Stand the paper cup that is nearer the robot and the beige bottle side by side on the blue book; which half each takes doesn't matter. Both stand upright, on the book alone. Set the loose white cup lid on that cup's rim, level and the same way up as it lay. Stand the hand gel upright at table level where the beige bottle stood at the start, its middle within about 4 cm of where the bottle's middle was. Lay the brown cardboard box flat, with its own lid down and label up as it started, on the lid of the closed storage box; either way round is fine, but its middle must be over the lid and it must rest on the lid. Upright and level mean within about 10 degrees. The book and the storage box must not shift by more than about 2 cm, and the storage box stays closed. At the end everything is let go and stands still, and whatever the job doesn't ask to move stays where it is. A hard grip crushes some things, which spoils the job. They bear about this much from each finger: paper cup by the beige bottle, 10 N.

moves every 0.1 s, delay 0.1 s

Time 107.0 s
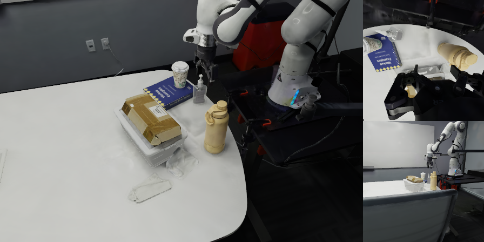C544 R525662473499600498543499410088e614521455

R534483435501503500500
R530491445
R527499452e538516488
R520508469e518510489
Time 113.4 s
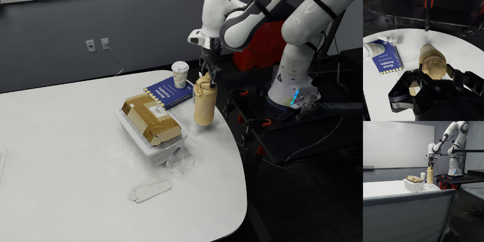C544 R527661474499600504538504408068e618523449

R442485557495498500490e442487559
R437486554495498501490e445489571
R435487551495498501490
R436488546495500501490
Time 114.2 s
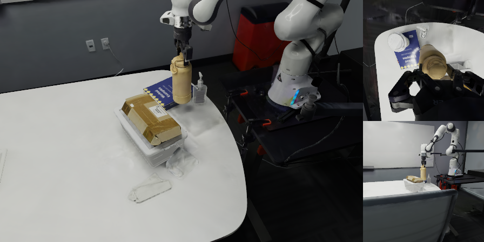C544 R501657507499600503540503408068e593521484

R441488539497501499490
R441490543497501498490
R441492544498501498490
R447497539
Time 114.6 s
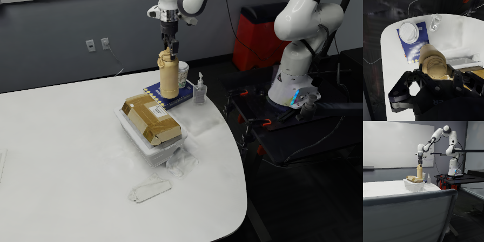C544 R486656518498600501540502408068e587527503

R453501534
R467502523
R478500515
R487495510
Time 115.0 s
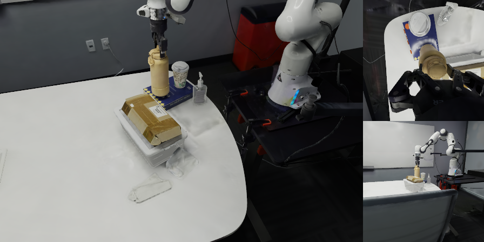C544 R475660526497600499539500408068e580535515

R491489509502500498490
R493485509503500498490
R494483510503500498490
R495484510503500498490
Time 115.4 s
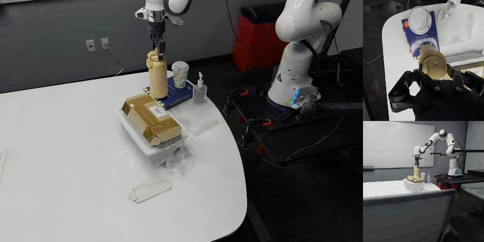C544 R474662526497600497539498408068e578537517

R496484509503500498490
R496486508503500498490
R499490505
R501494503
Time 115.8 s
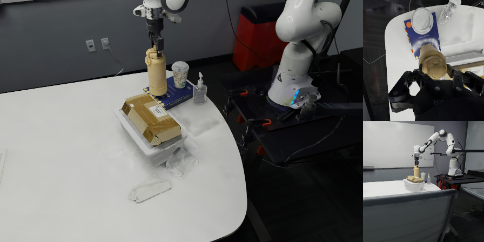C544 R472660527499600498539499408068e578537517

R503497502
R504498501
R504499500
R503500500
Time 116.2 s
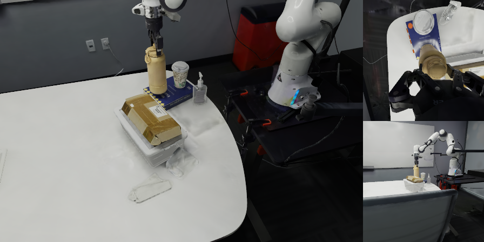C544 R472658528500600500539500408068e578537516

R503501499
R503501498
R503501498
R502501498
hold
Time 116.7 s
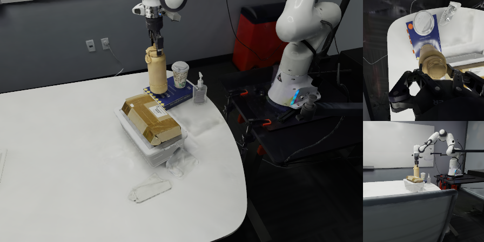C544 R472658528500600500539500408068e578537516

hold
hold
hold
hold
R501504501
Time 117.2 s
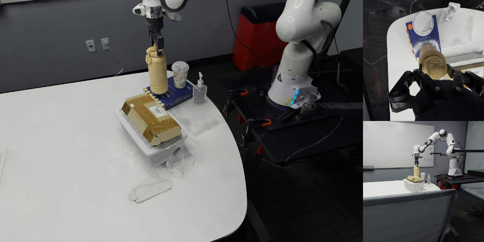C544 R473658528500600500539500408068e578536515

R503508503
R505513505
R505517506
R503517505
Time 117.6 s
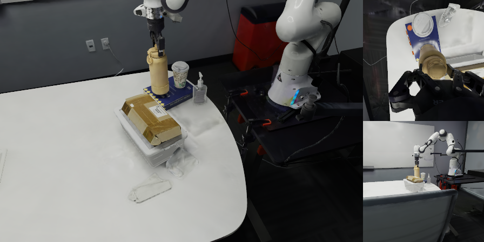C544 R474660529501600500538500408068e578537516

R501517504
R498517502
R496518501
R494517500
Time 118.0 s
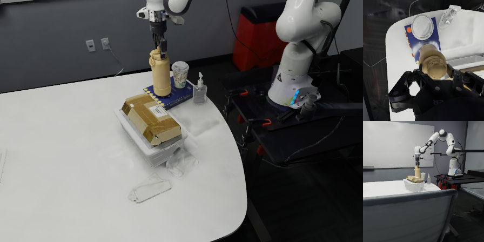C544 R477663530501600500537500407068e578537516

R493517500
R492514499
R492512499
R492510499
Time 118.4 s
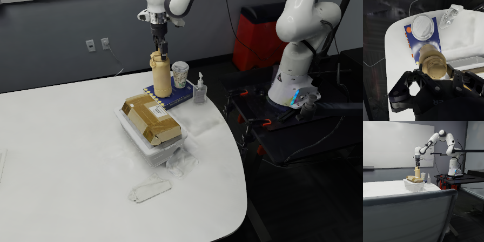C544 R477665530501600500538499408068e578538517

R492508499
R492508500
R492508500
R493507499
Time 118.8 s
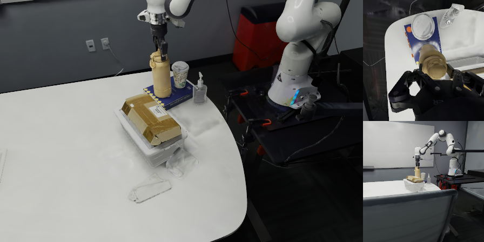C544 R477666530500600500539500408068e577538517

R494506499
R494506500
R495506500
R495506501
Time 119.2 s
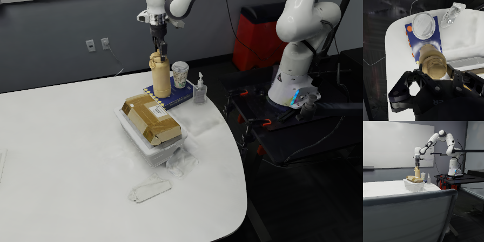C544 R476666530500600501540501408068e577538517

R496506501
R498503500499500501521
R501500500499500501521
R501500500499500501521
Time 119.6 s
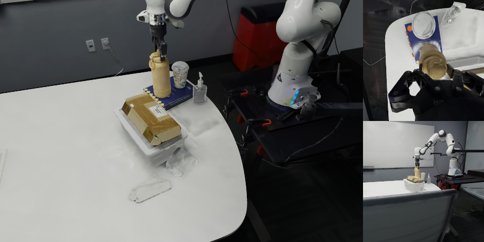C544 R476666529500600501540501408071e577538517

R503500500499500500513
R505501500
R505501500
R505501500
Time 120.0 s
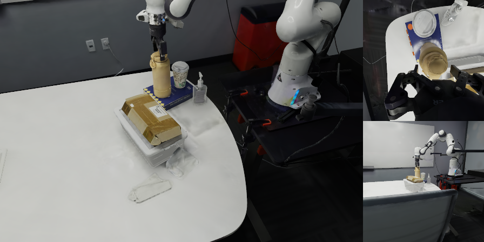C544 R475666529498600501540502408088e577538517

R506501500
R505501500
R505501499
R505501498
R504500497
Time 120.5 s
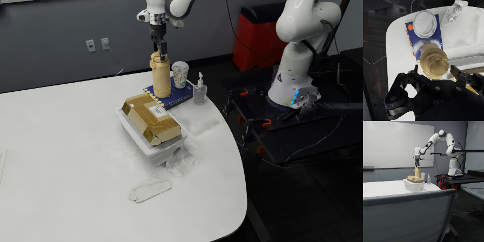C544 R475666530498600501539501408088e577538518

R504500498
R503500498
R503499499
R502499500
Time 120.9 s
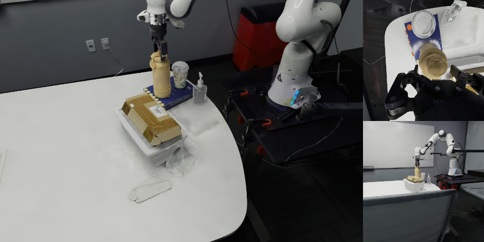C544 R476666529499600500539501408088e577538518

R502499501
R501499501
hold
hold
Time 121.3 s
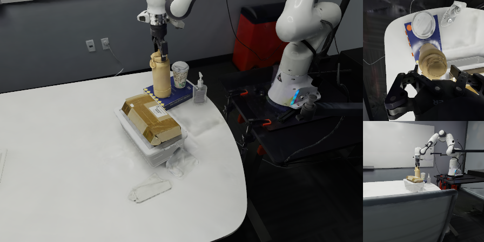C544 R476667529499600500540500408088e578538518

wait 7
R500491500
R500485500
R501475500
R502468501
R507462501501497500500
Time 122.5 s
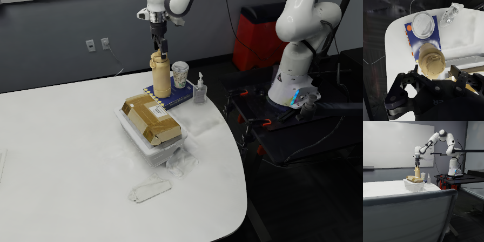C544 R476663529499600499540500408088e579536516

R512459501501493500500
R525462499501487500500
R538467497501482500500
R553480496502476499493
